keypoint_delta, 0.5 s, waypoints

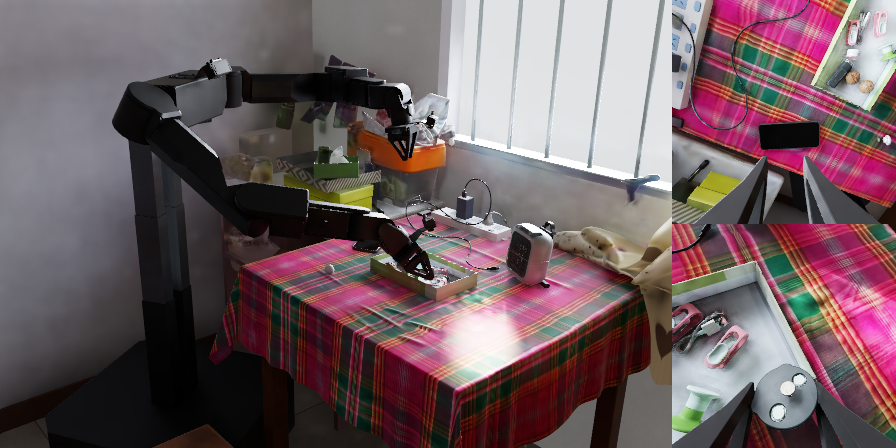R 224 727 1636, 68 73 6, 21 -12 -97, 46. L 199 515 1973, 18 98 -9, -46 0 -89, 27. Camera 792, 0 34 94, 100 0 0

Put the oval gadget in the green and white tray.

R521505533505502439483510525 L499500500500500496504500504
